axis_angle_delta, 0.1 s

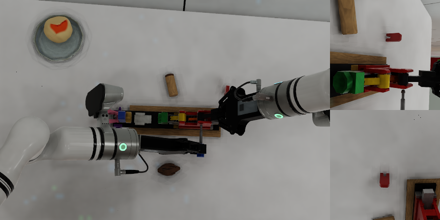R 328 -75 86, -1 53 -85, -100 -2 0, 8. L 262 -40 65, 2 -87 -49, 1 -49 87, 14. Camera 159 19 910, 21 1 -98, 5 -100 0

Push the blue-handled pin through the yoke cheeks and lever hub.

right position: 0.0 0.0 0.0; rotation: 0.84 0.10 -0.54 0.1; gripper: 0.0
left position: 0.4 0.0 0.0; rotation: -0.44 0.83 0.34 0.1; gripper: 0.0
